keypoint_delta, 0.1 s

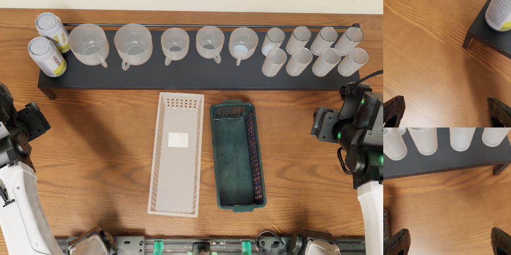R 347 697 262, 7 76 65, 99 0 -12, 69. L -375 708 245, -33 77 54, 85 0 52, 70. Camera 928, 3 95 31, 100 -3 0

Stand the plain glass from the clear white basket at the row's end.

R500509492502506496510506489 L500500500504500503496500498
